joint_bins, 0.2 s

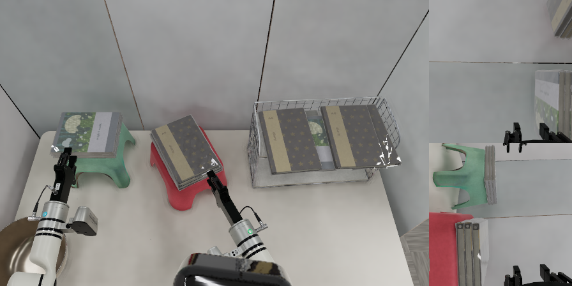R joints 13 111 -157 -86 88 -47 211, 407 2 243, 89 46 0, 0 0 100, 34. L joints 12 -107 95 82 -4 21 66, 466 375 262, 100 0 -1, -1 0 -100, 34. Camera -2 3 1048, 54 -1 -84, -1 -100 0

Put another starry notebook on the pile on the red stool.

128 128 128 128 128 127 128 151 128 128 128 128 128 128 128 152
